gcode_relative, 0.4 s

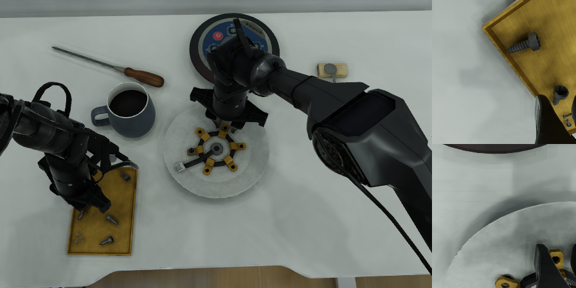R 415 -24 43, 1 0 -100, -42 -91 0, 25. L 271 254 37, -14 10 -98, -61 -79 1, 26. Camera 8 34 863, 41 -4 -91, -5 -100 2

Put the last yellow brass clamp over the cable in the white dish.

T1 G91 G1 X-0.7 Y1.1 Z13.6 A0.2 B-0.2 C0.5 S26.5
T2 G91 G1 X0.0 Y0.0 Z0.0 A0.0 B0.0 C0.0 S26.3
